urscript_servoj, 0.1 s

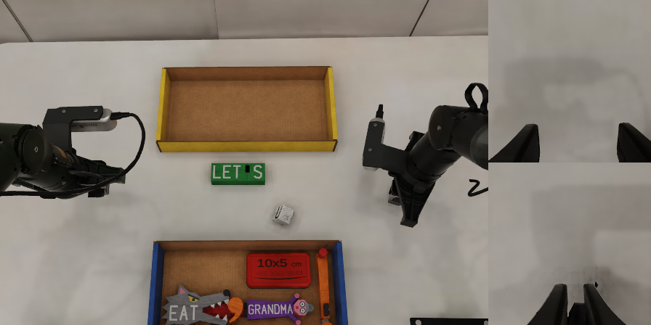R joints 5 104 -52 9 43 -77, 281 -254 45, -7 12 -99, 97 -24 -10, 9. L joints -9 86 -48 -5 47 -5, 268 251 126, 15 -7 -99, -1 -100 7, 47. Camera -9 -11 857, 40 2 -92, 0 -100 -2
servoj([0.0957, 1.8215, -0.9045, 0.1518, 0.7472, -1.3444]) # right
rq_move(232) # right
servoj([-0.1559, 1.5022, -0.8322, -0.0790, 0.8274, -0.0859]) # left
rq_move(134) # left

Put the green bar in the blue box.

servoj([0.1508, 1.8007, -0.9315, 0.2668, 0.7456, -1.0144]) # right
rq_move(255) # right
servoj([-0.2060, 1.5834, -0.8869, -0.4193, 0.8837, 0.0810]) # left
rq_move(145) # left
